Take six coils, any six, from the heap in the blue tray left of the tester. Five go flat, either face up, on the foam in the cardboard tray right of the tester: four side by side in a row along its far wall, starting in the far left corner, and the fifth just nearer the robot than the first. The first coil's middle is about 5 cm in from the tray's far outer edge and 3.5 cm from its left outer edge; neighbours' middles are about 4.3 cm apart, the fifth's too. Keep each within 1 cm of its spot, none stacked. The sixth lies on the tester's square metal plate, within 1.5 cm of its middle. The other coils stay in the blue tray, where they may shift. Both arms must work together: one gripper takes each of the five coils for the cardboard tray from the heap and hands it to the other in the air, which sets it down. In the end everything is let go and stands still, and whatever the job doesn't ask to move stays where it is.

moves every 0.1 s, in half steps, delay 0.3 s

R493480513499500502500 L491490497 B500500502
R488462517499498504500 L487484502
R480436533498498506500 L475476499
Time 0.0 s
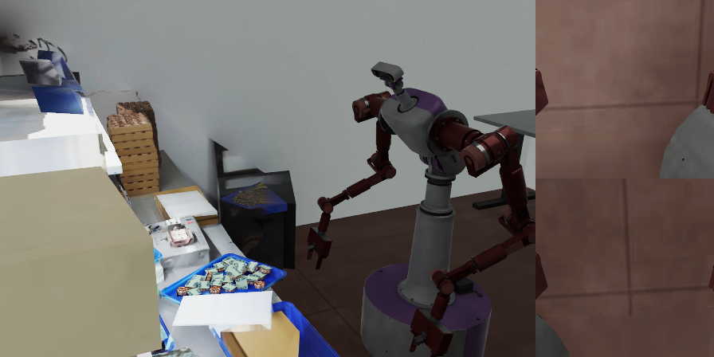C520 R555826824479598495466497594092e648710860 L639823640477597493466498594092e732702667 E500537

R473416546495498507500 L467468497499500502500
R467402556494500511500 L453454494
R466396560496500511500 L443446492499502502500
R467392563496498511500 L436440490
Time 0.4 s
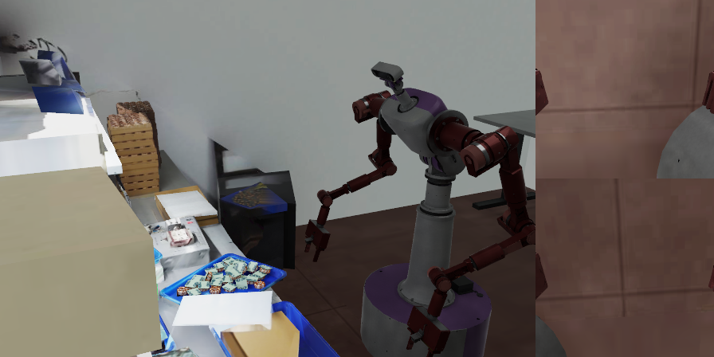C520 R549810833472596493466498594092e651705869 L632816638476597493465498594092e730704666 E500537

R465392562494498511500 L436440490497500501500
R466392564495498509500 L434440489
R464392564496498511500 L436440490499502502500
R464394564496498511500 L434440489499502504500
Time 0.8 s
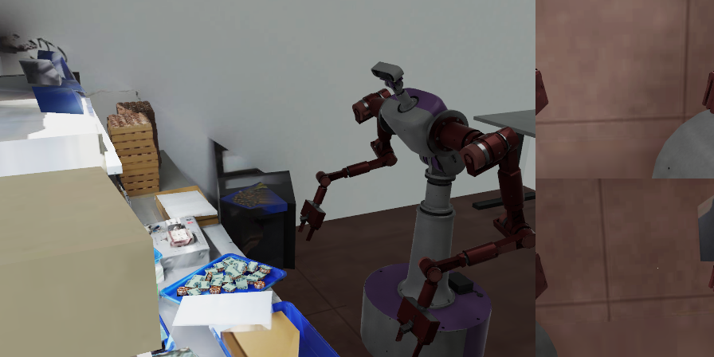C520 R542789845464593489467498594093e653697882 L620804635474596492465499594092e725707664 E500537

R467394563497500509500 L436440490
R467392563496500511500 L434440489499500502500
R468394561494498511500 L434440489499500504500
R467396563494498511500 L434440489
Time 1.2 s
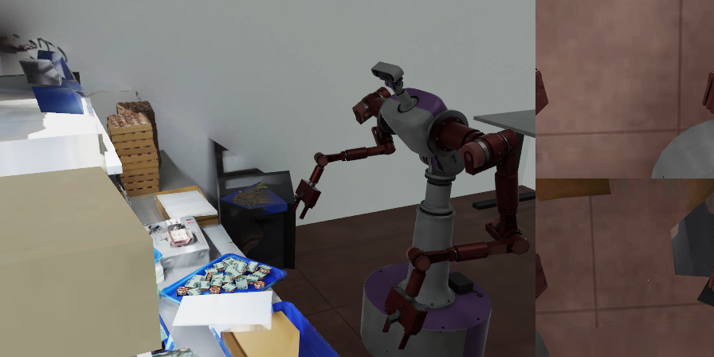C520 R533765860456589486467498594093e654686895 L606791630472596490465500594092e716711661 E500537

R465396562494500511500 L434440489499502502500
R466396560495500509500 L434440489499502504500
R466396560495500509500 L436440490
R463390549497500509500 L435436492497500501500
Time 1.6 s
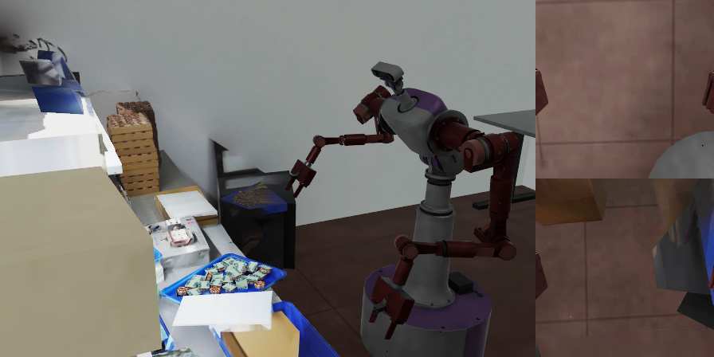C520 R525742874448584483467499594093e654675904 L592777627470595489465500594092e703715657 E500537

R462384535495500509500 L437434492
R460384498495498507500 L441432494499502502500
R458388468 L443428494499502504500
R464406430 L448426498
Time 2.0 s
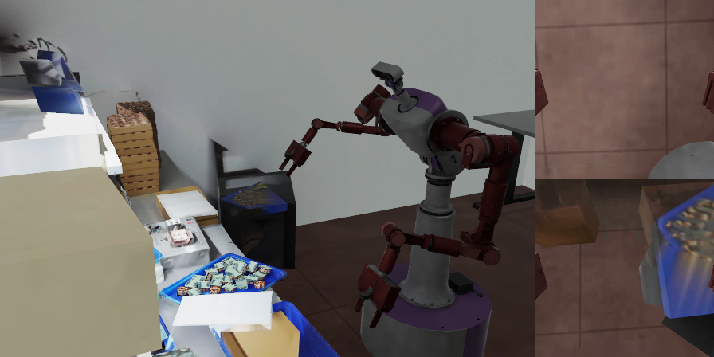C520 R517717885442579480467499594093e650667910 L578764625468594488465500594092e688718653 E500537

R470424400501498496500 L449422501
R475444385502498494500 L455422501499500502500
R481458374505496493500 L459418502
R484464371507496492500 L464418506
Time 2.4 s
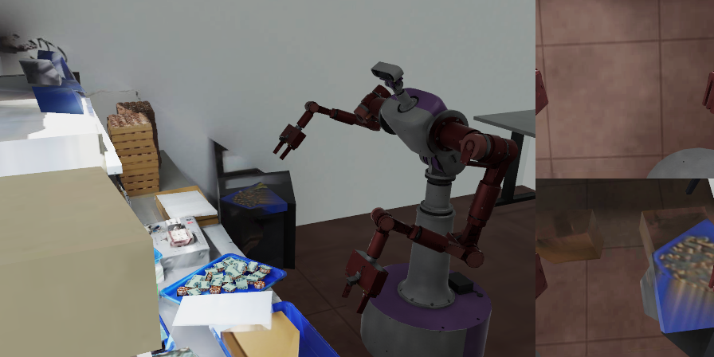C520 R509696872441578479468501595093e635659918 L567747623466593487466500594092e672717650 E500537

R485466376505498491500 L466416507
R483466375507498492500 L471412511
R485468376508498490500 L474412512e430472477
R485468380510496491500 L478412514e433470474
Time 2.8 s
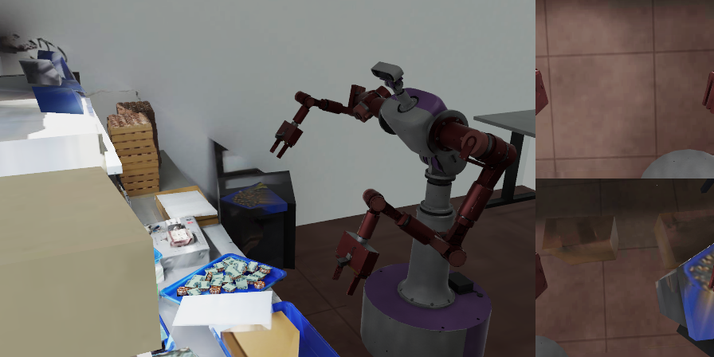C520 R505687845446582480468502595093e607635923 L558729624465593487465500594092e656714647 E500537

R487472376508496490500 L483412513497502501500
R487470376507498492500 L485410514
R486470378507498492500e397400372 L486410516
R483470379505498491500e414422372 L486412516
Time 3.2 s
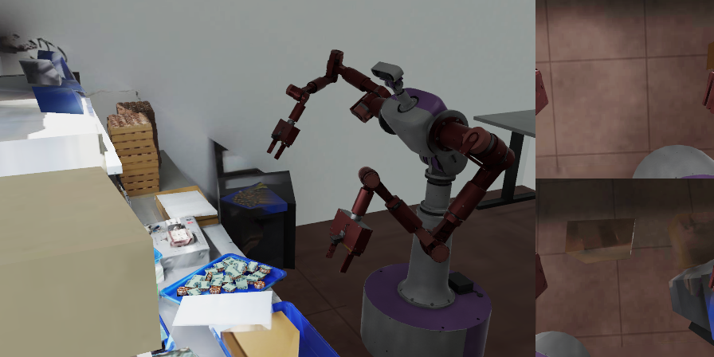C520 R502680817452586482467501594093e575594911 L554710626464593487465500594092e639707644 E500537

R482468377505500491500 L484410515e427444478
R484468378507500492500 L484410515e431440473
R483468381507500492500 L487412512
R485470388505500491500 L489424513
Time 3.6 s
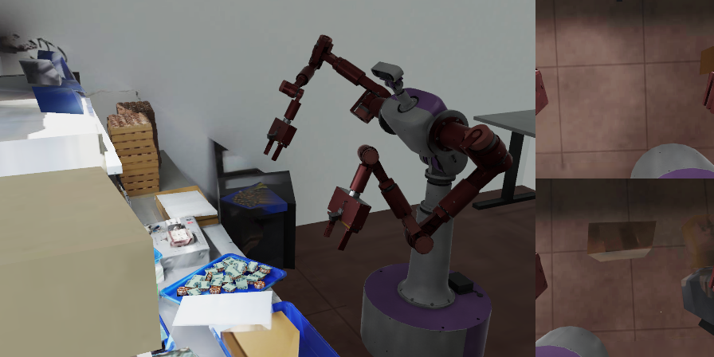C520 R499673789458589483465502594093e555576885 L550690630463592488466499594092e625698642 E500537

R486470395505502493500 L489436513
R487478423504502495500 L492454510e477454441
R490484445 L496468505e489460437
R494490476 L500486500
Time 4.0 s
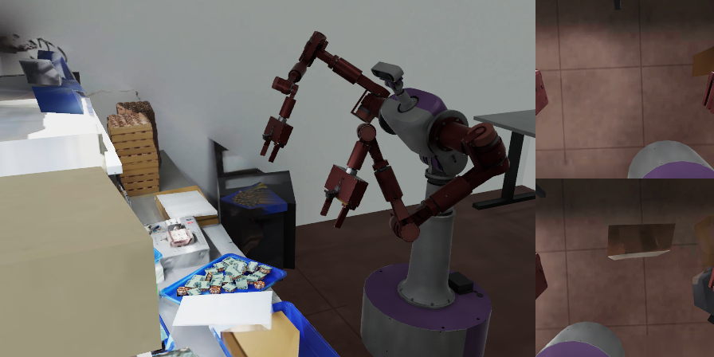C520 R495666763463592485466501594093e545571862 L547674633463592488466499594092e614687637 E500537

R496498501
R495500509 L501504503
R494498511 L501504503
R495498507
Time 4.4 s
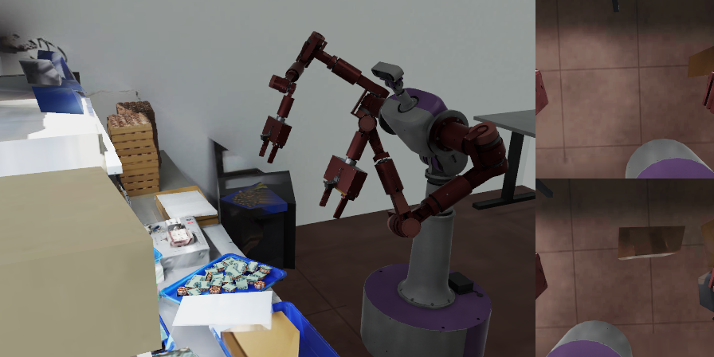C520 R495664754464592485465501594093e542571851 L547669632463592487465499594092e611681629 E500537

hold
hold
E500591
E500591
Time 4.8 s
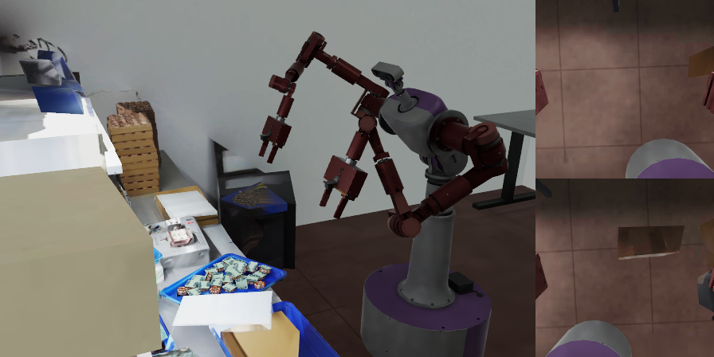C520 R495664755464592486465501594093e542571851 L547669632463592487465499594092e611681629 E500541

E500548
E500509
hold
hold
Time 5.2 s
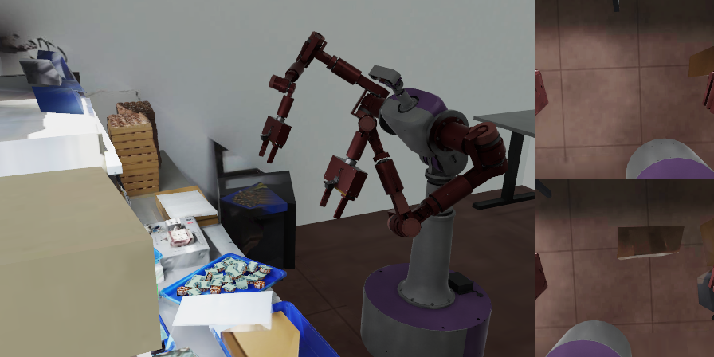C520 R495664755464592486465501594093e542571851 L548669632463592487465499594092e611681629 E500554

B505500500
B510500500
B515500500
B518500500
B519500500
B519500500
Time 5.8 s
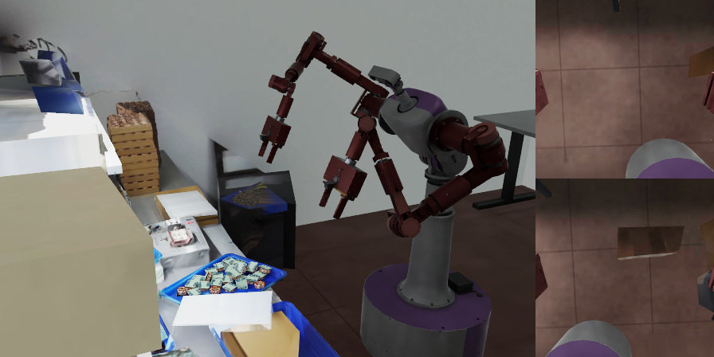C520 R493664754464592486465501594093e540571851 L546669632464592487465499594092e610681629 E500555

B520500500
B520500500
B520500500
B520500500
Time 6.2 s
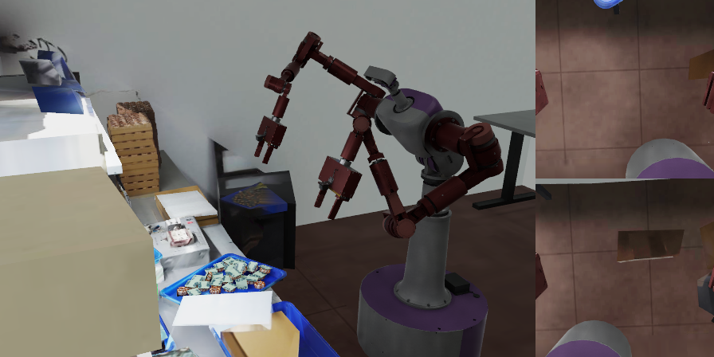C520 R489664753464592486465501594093e536571849 L542669630464592487465499594092e606681627 E500555

B519500500
B519500500
B519500500
B519500500
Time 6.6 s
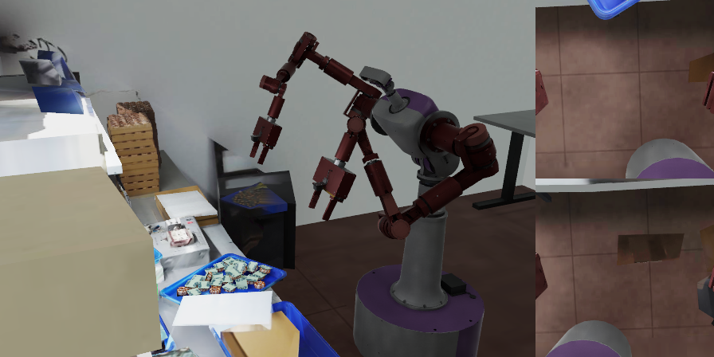C520 R484664751464592486465501594093e531571848 L537669628464592487465499594092e601681626 E500555

B520500500
B520500500
B520500500
B520500500
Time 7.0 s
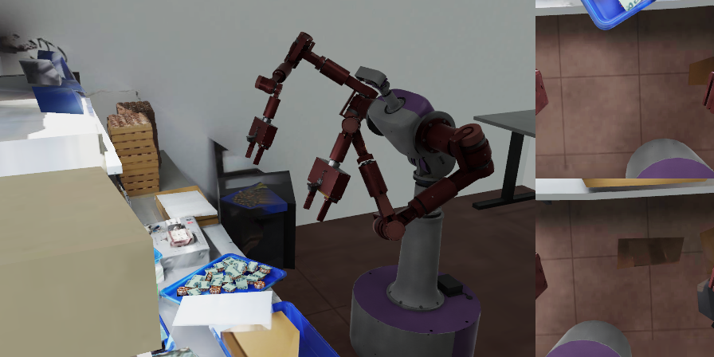C520 R480664750464592486465501594093e527571846 L533669627464592487465499594092e596681624 E500555

B519500500
B519500500
B519500500
B520500500
